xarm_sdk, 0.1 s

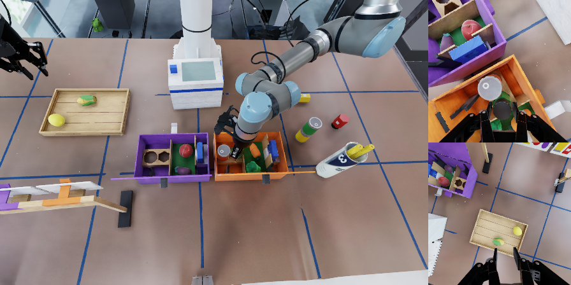R 349 -508 296, 1 0 -100, 32 -95 1, 40. L 550 143 64, 0 -1 -100, -85 52 -1, 53. Camera 850 -8 793, -43 7 -90, 7 100 5
right.set_servo_cartesian([349.5, -508.3, 295.6, 179.6, -0.2, 18.8])
right.set_gripper_position(390)
left.set_servo_cartesian([549.6, 143.2, 63.8, -179.6, -0.5, -121.6])
left.set_gripper_position(512)

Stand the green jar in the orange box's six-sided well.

right.set_servo_cartesian([349.5, -508.3, 295.5, 179.7, -0.2, 18.7])
left.set_servo_cartesian([548.5, 142.9, 99.5, -179.5, -0.5, -121.7])
left.set_gripper_position(555)
